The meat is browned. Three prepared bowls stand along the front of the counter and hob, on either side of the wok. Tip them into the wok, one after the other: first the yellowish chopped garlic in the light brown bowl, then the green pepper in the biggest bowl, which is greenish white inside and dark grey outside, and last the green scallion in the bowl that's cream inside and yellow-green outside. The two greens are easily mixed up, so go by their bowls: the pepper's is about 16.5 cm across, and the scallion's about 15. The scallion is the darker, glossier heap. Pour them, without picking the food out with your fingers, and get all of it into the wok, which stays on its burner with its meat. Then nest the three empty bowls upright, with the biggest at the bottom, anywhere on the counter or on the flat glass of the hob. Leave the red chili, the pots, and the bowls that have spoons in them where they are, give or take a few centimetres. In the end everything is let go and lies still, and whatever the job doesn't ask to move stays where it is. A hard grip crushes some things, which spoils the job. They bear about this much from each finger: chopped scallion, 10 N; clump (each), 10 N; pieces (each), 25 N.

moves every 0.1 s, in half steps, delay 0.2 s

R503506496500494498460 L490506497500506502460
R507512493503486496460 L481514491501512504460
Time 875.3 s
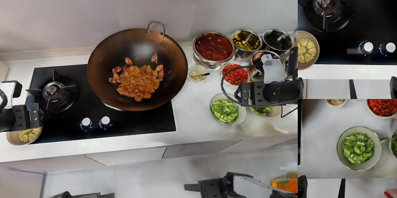C563 R584623316499588547600497508098 L408629296493588547599501513098

R510522485503476494460 L472524486501520506460
R511522479507466493471 L468526482503528508470
R509524477509456491481 L466524479507536511480
R507526477511450489495 L462528479508544513494
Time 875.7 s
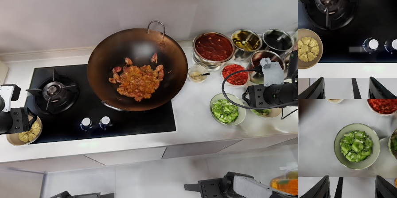C563 R587628313498589546599495515033 L402635293494589546600503508034

R505532478511444489500 L460534479508548515500
R503534478513442490500 L460536479510554517500
R501536480514440488500 L462538481512556518500
R499538480516438488500 L462538479512558518500
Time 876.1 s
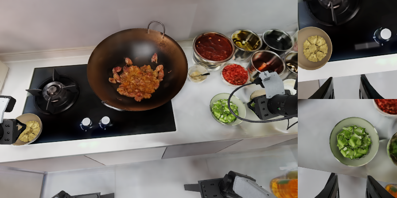C563 R591635309492588547593489535031 L392642288496588547599509492031

R497538479516436488500 L462540481514558518500
R497540479518438488500 L464542481514558518500
R495544479518438488500 L464552483514558516500
R493546479518438488500 L464558485512556516500
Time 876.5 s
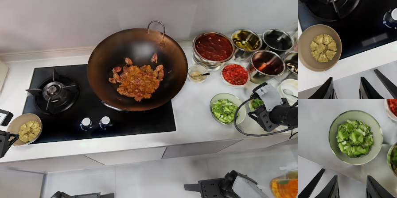C563 R593642305487587547583483554031 L384649283499587549595516474031

R490550483517438490500 L465564489514556516500
R488552486517440490500 L469566494514554516500
R485538492515452494500 L482548500513542512500
R482536500515458494500 L491542509513536508500
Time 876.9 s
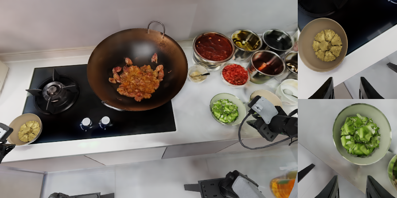C563 R595652302480586547566476572031 L375660279504586551586524454031

R481536504515464496500 L496536514513528506500
R479542503512470500500 L498540514510524503500
R482532502510476501500 L501536510508518499500
R483522506508484501500 L504526513508512499500
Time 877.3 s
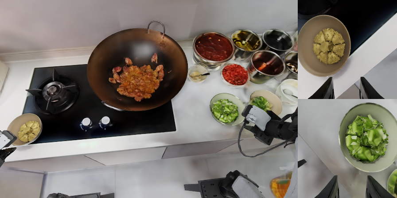C563 R594661301475585547550470581031 L371668280506585553576531443031

R483516508508488503500 L508520513508508497500
R481516508503492504500 L512516514507506495500
R479514507503492506500 L512514514505506493500
R477514505501492506500 L514514514505504493500
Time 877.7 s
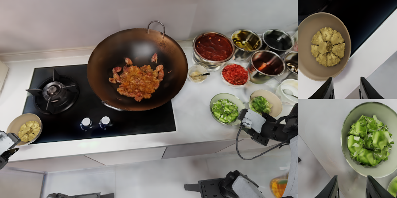C563 R594664302475584548546467582031 L370671280505584554573534441031

R477516503501494508500 L517516512503504490500
R477518503499494508500 L520518513503506490500
R480514501499496508500 L519512513503504490500
R482506500499498510500 L519510509503504490500
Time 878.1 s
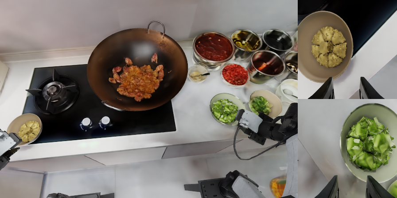C563 R593666304475584549543465583031 L369673282504584554572535440031

R484504496499500510500 L519506507504502488500
R483502494497498510500 L520504505504502488500
R483502494497498510500 L522504505504502488500
R483502494497498510500 L522504505502502488500
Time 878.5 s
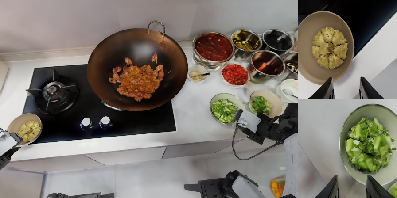C563 R593667304475583549543464583031 L369674282504583555572535440031

R485502494497498510500 L520504505502502488500
R487502494497500508500 L516502502501502490500
R489502494497500506500 L512500500501500494500
R493502495 L508498499
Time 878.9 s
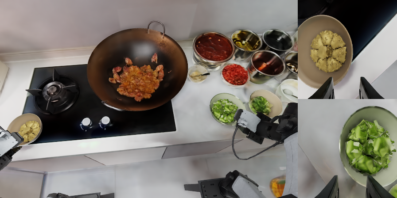C563 R592666304473583549544465583031 L371675283508583556572534440031

R496500497 L504500499
hold
hold
hold
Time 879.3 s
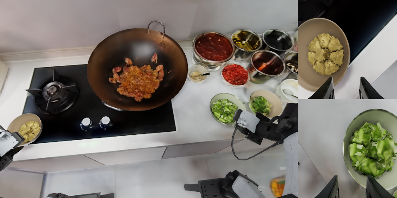C563 R591667304471583548544467583031 L372675283509582556573532440031

hold
L498496500
L498496500
L498496500
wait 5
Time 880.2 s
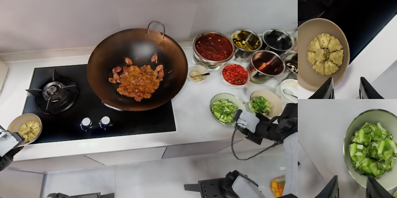C563 R591667304471583548544467583031 L372675283509582556573533440031

R491512509 L505512511
R480526517502498498500 L509526521
R468542528 L513544536
R471550538504502497500 L509554541
R489534537507506495500 L496542534501496506500
R503532539509508493500 L484544530501494506500
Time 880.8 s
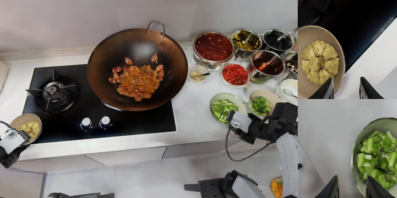C563 R583674305467583545541470586031 L377680288512582556572531438031

R509534540507508493500 L477544525501494506500
R505540535505506493500 L480550526501496504500
R506534531503504494500 L483544520
R512526528505506493500 L483536518499496506500
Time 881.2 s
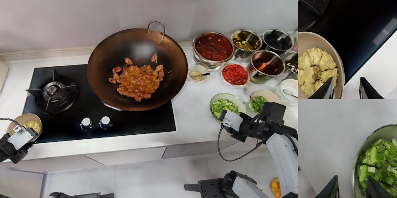C563 R581679309467582546542468585031 L377686291512582556573531439031

R513522526505504493500 L484530516499496506500
R511522522505504495500 L484530514
R512522520503504494500 L485532510
R512522520503504494500 L485532508
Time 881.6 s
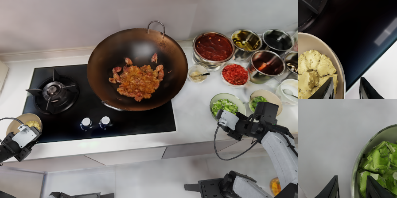C563 R581682311468582547542467585031 L377688293510582557573533440031

R510520517503504494500 L487532508
R510520515503502494500 L489528509
R510514513503502494500 L489524507
R511510511 L490520503
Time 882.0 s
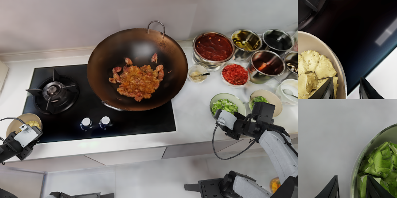C563 R581685312469582548542467584031 L376691294510582557573533440031

R511506510 L490516501
R509506507 L492516499
R509508505 L492516499
R509508505 L492516499
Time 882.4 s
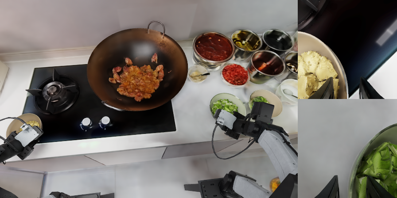C563 R581685313469582549542466584031 L376691295509582557573533440031

R507506505 L494514499
R506504503 L496510499
R504500503 L496504499
hold
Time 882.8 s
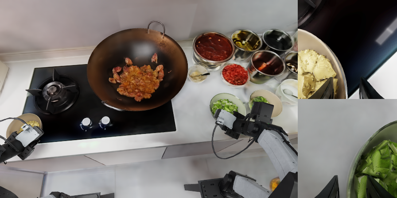C563 R582686314471582549542465584031 L375693294509582556573533440031

hold
hold
hold
R500500500500500502470 L500500500500502500469
R500500500500500502470 L500500500500502500469
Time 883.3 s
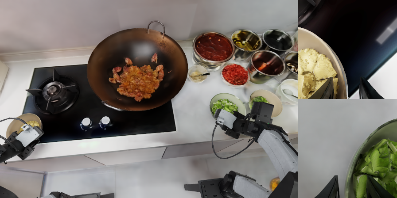C563 R582686314471582549542465584022 L375693294508582556573533440021

R500500500500500502488 L500500500500500498488
R498498500500500500495 L502500500500500498494
R498498500500500500495 L502500500500500498494
R498498500500500500495 L502500500500502498494
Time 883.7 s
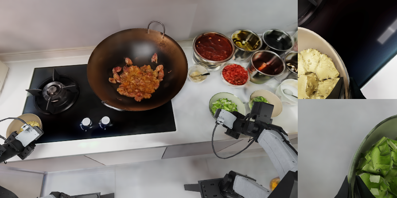C563 R582686314471582549543465583006 L374693295508582556573534440007

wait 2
R498478500 L504480501
R498458500 L504460501
R494430499 L508432501
R491406505 L512406504
R484394514512498498495 L515392508505500505494
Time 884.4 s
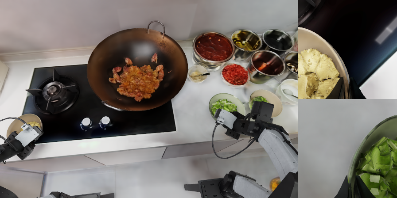C563 R581684311470585544544472585006 L376691293512584553574528439007

R481390524517498496495 L516384514511500511494
R487416524519498496495 L506404519514500514494
R495440522516500498495 L498430518514500514494
R505460521514500498495 L490452517513500512494
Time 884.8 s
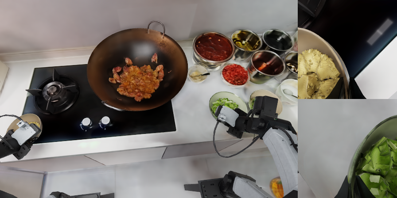C563 R578673311470585543543472586006 L380682292513585552575526439007

R507462525517500496495 L485456518512500514494
R508460531521498495495 L483456522514502514494
R509458536523498495495 L481454524516502516494
R507460535523498495495 L481456524516502516494
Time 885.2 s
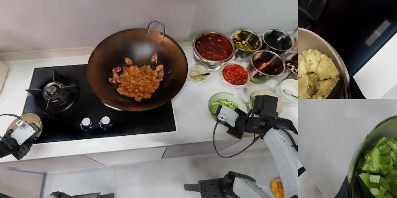C563 R577674309469586541544475586006 L381682292514585551575524439007

R506466529521498497495 L485464518512502514494
R503478521514498498495 L490478515509502509494
R501490510508498499495 L493492509506500503494
R497498506 L497500504
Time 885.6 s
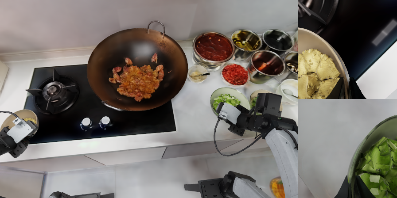C563 R578669313471583548543466584006 L379676294509583555573532440007

hold
hold
hold
hold
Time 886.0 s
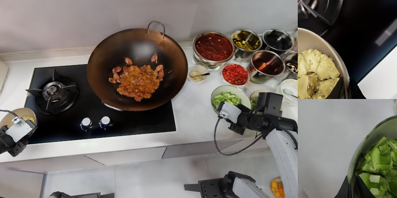C563 R579669314472582549543465583006 L378676295508583556573533440007

hold
L502504500
L502504498
L502504498
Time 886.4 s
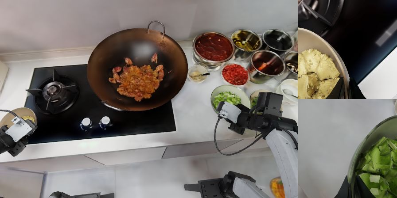C563 R578668314471582549543465583006 L378676295509582556573533440007

L502504498
L502506498
L502504498
L502504498
L502504498
L502504498
L517492508
L534478519498502498494
L558460534500504498494
L571440542502504498494
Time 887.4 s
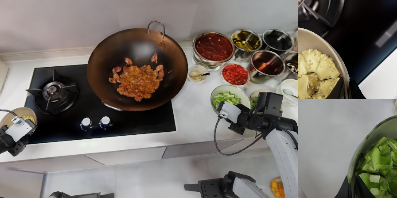C563 R578668314471582549543465583006 L380676296510582556573532440007

L583420547504502499494
L584408551504500499494
L576416548
L565426539500494500494
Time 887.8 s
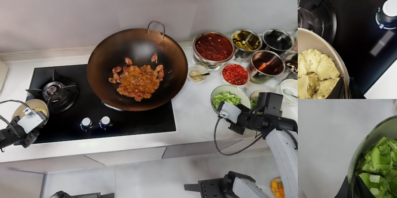C563 R578668314471582549543465583006 L397666306518580557570531435007

L554438531500490500494
L528454518500488502494
L530452520501490504494
L537446525503490504494
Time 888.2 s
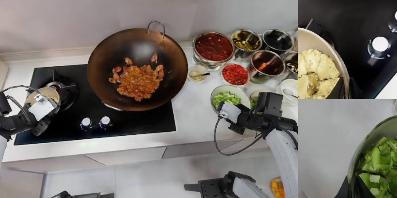C563 R578668314471582549543465583006 L409660311522579557570527434007

L550436533505494505494
L535444529507494505494
L531446526505492505494
L537450529503490504494
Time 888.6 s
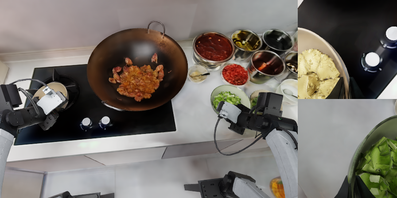C563 R578668314471582549543465583006 L419654315525578557570526433007

L550446535503490504494
L536456531505492505494
L532462532503490504494
L534464535503488504494
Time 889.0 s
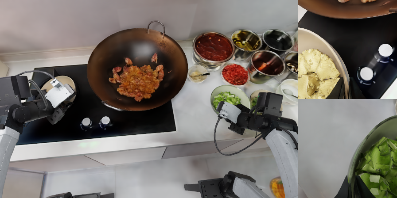C563 R578669313471582549543465583006 L429648318528577557569525433007

L547456543503488504494
L536458535507490505494
L536458535508488503494
L537460537506486503494
